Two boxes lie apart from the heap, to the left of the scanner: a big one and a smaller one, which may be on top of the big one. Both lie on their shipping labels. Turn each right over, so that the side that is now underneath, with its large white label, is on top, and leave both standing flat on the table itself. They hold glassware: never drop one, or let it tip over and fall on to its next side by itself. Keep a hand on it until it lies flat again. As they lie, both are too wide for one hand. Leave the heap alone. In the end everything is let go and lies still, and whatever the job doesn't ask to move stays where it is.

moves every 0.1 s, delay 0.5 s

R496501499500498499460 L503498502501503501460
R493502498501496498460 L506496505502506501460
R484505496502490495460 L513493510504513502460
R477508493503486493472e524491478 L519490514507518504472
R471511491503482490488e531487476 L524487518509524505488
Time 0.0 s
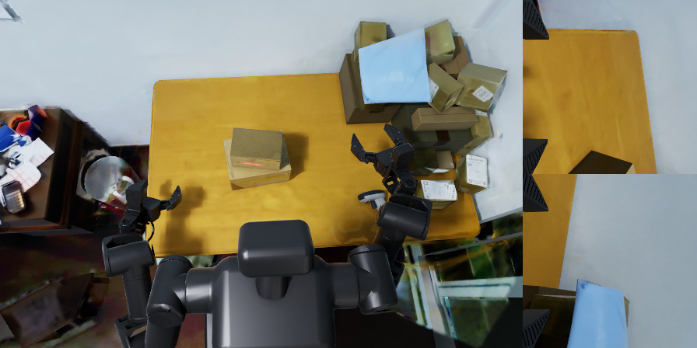C570 R586747381472527592596499529108e584775256 L416785347517558580597502477108e421769219

R467515489503479488495 L529486520510529506495
R464515489504477488500 L529483523511530506500
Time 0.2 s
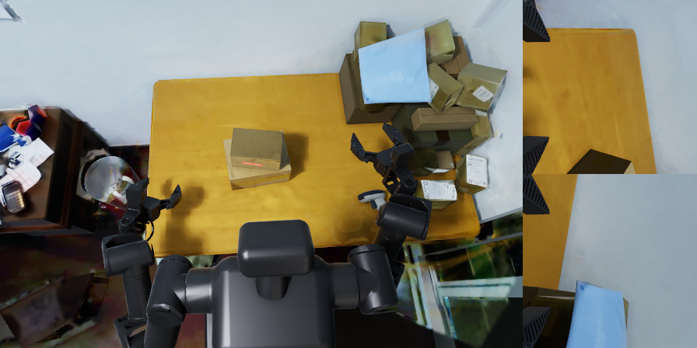C570 R585746380470526592595497532088e584775255 L417784348520557580596504474088e419768219

R464515489504477488500 L529483524511530506500
R464515490504478488500 L529483524511530506500
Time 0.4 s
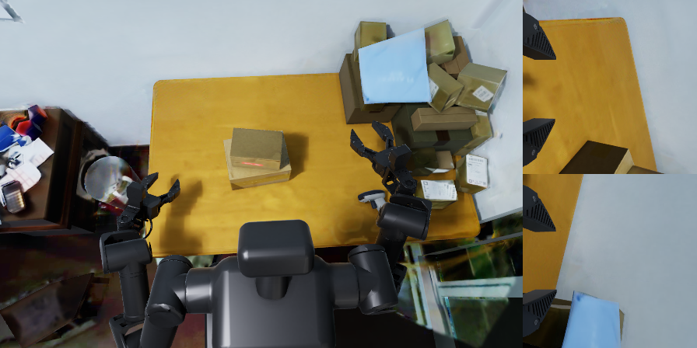C570 R580747379462525589591492541064e588773251 L421781351529553580592508461064e414767221

R463514490504478488500 L530483525511531506500
R463514490504477488500 L529482525511531506500
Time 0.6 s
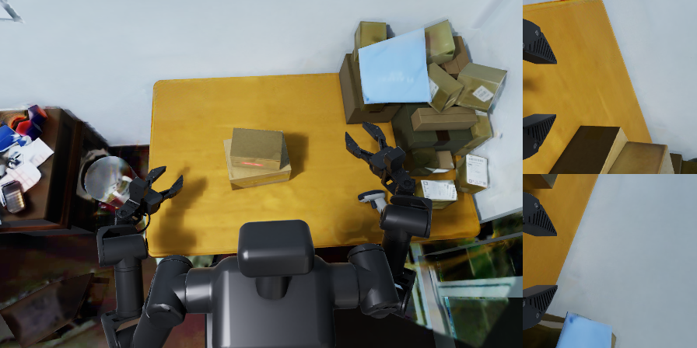C570 R573748377451526583582483554060e594771248 L427778355544548576581516444060e408765225

R463512490505477488500 L529481526512530507500
R467510492505479489500 L527482524511527506500
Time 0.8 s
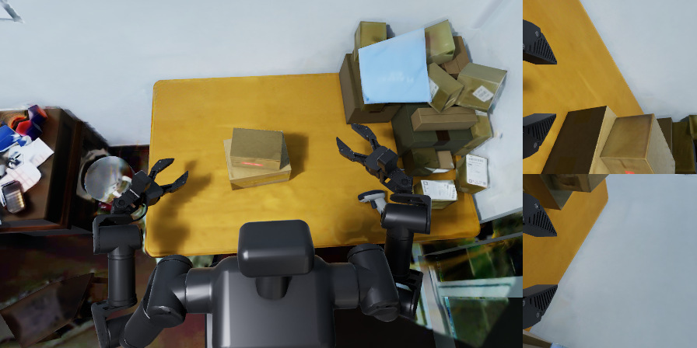C570 R565751375440528575570474566060e599768247 L433774359558544569566524429060e401763233

R470509492504481490500 L525484522510525505500
R476507495504485492500 L520486519508520504500
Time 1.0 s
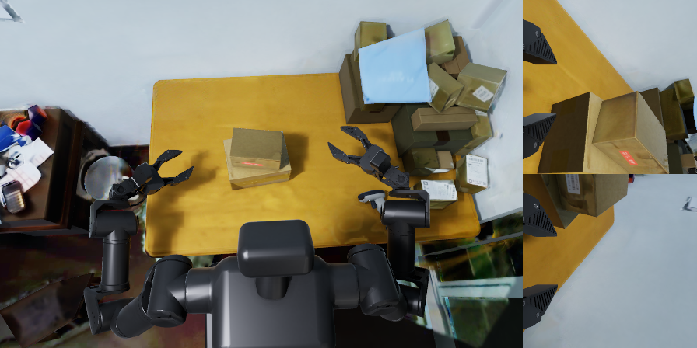C570 R557754373431531565556466576060e603766249 L440770363571542557547533418060e396760245

R480505496503488493500 L516488517506516503500
R487504497502492495500 L510492511504510502500
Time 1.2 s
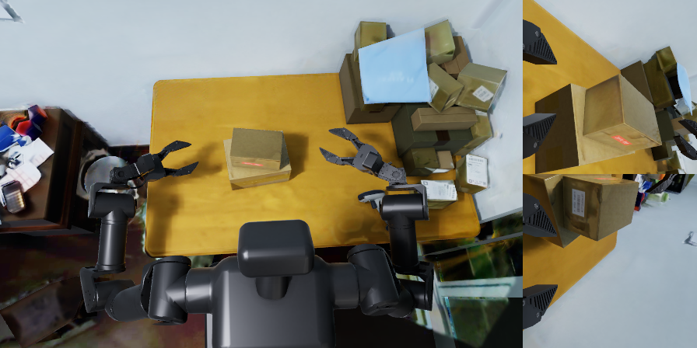C570 R551755371425535557544461581060e607764251 L445767367578541547531540414060e393759255

R492501498501495497500 L507495508503506501500
R497501499 L503498503501503501500
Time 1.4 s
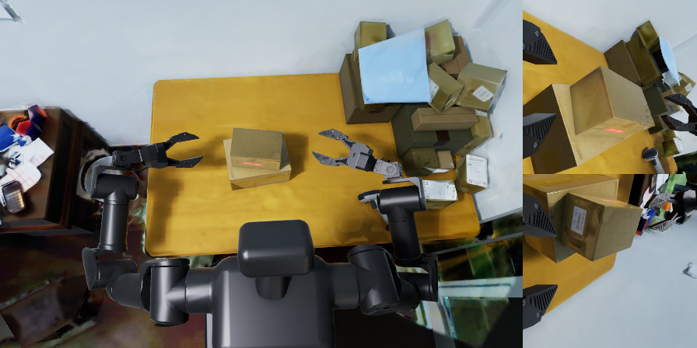C570 R543758369420540544524455586060e610761257 L452763371586541531508549413060e395756272

R499500500 L501499501e496495502
Le495496499
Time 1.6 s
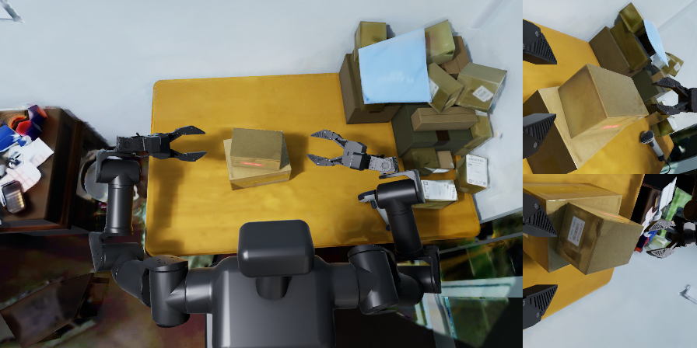C570 R539759368418543538515452586060e612760261 L455761374588542522496553415060e398755281

hold
hold
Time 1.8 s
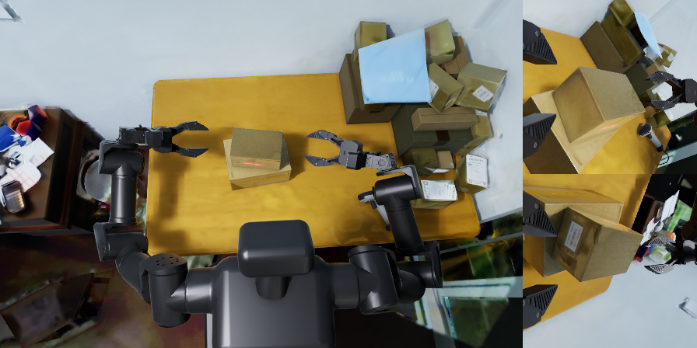C570 R537760367418545535510451587060e612759263 L456760376588542519492555417060e400754286

hold
hold
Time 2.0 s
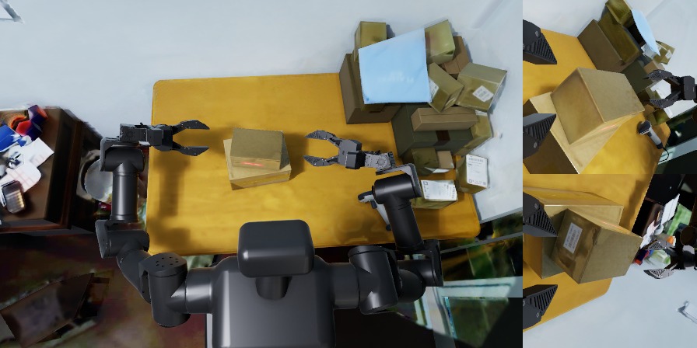C570 R537759367418545535510451587060e613759264 L457760376589542519492555417060e400753287

R495506500 L505506499
R490511500 L510511497
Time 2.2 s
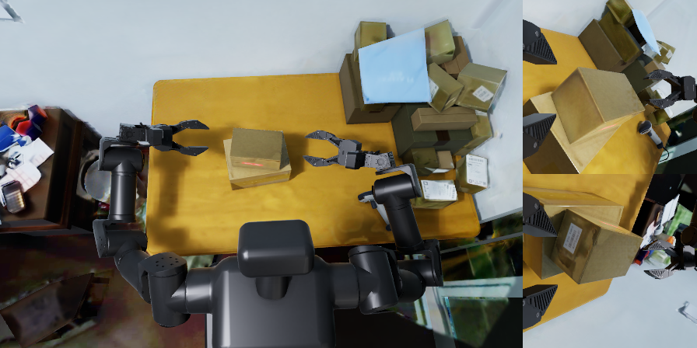C570 R537760367418545535510451587060e613759264 L457760376588543519491555417060e400752287

R476517499 L523519494
R466521499 L532523492
R462520497500498501500 L535522491
R465516497 L532519491499500500500
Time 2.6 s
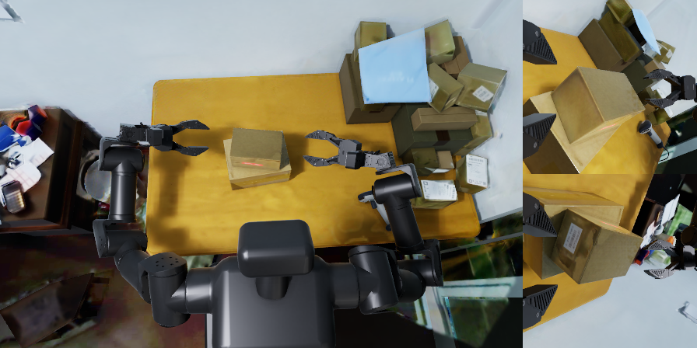C570 R537760367418545535510451587060e612759264 L457760376588543519491555417060e400753287

R475509499 L524511494
R482503500 L517505496
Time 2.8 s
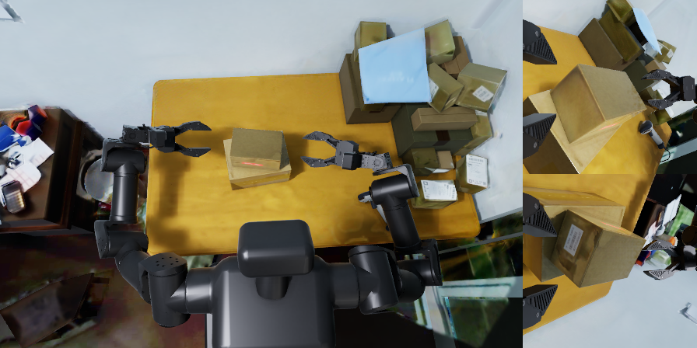C570 R533764368418545535510451586060e611761264 L461763376588543520492555417060e401755286

R488499502 L512501499
R489498501 L511501498
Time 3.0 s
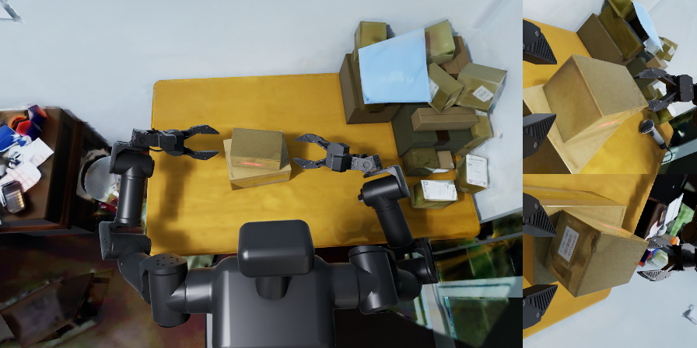C570 R525768368418545534509451587060e608762265 L468768374588543519492555417060e402757284

R491495499 L508497497
R493491497 L507494496
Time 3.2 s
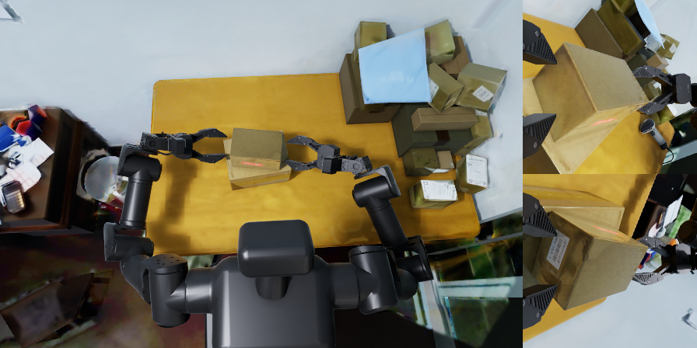C570 R520771367417545534509451587060e606764266 L473771373588543519492555417060e404759283

R493484496 L506487496
R493477496 L506481496
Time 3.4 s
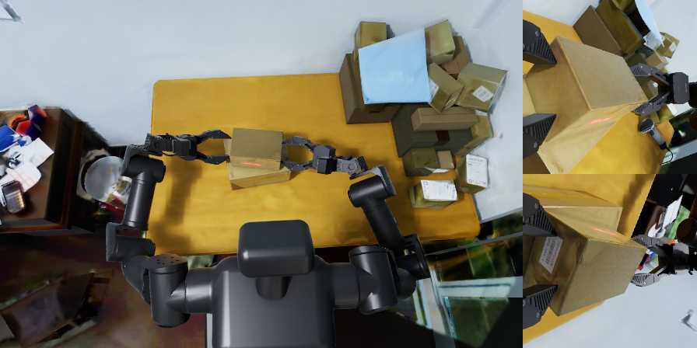C570 R518771368418545534509451587060e605764266 L474771373588543520492555417060e404759283

R493478497 L506481497
R494482497 L506486496
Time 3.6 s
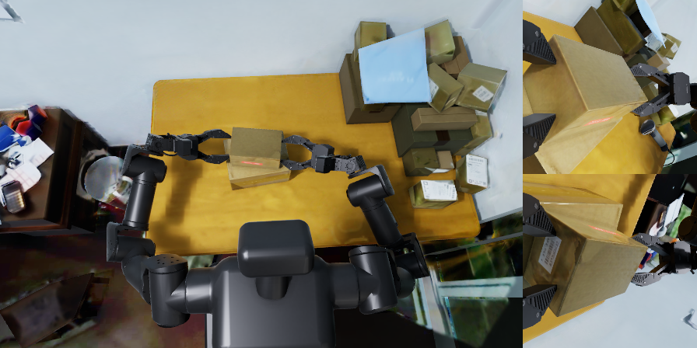C570 R518771369418546535509451587060e605764267 L475771373588543520493555417060e404759283

R494489496 L507492496
R494492496 L507496496
